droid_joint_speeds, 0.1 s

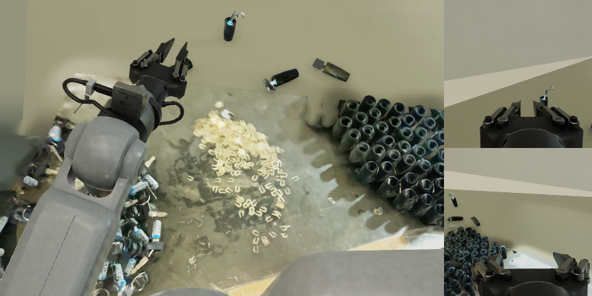R joints 43 -54 -66 124 55 -32 -51, 304 -452 231, 76 31 -57, 38 -92 2, 89. L joints 72 -47 -29 -122 -39 31 -2, 523 219 147, 90 -32 -31, -35 -94 -3, 23. Camera -2 219 839, 43 -9 -90, -4 -100 7

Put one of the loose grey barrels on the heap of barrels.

[0.00, 0.00, 0.00, 0.00, 0.00, 0.00, 0.00, 0.00, -0.86, -0.37, 0.90, 0.67, 0.37, -0.06, -0.03, 0.75]
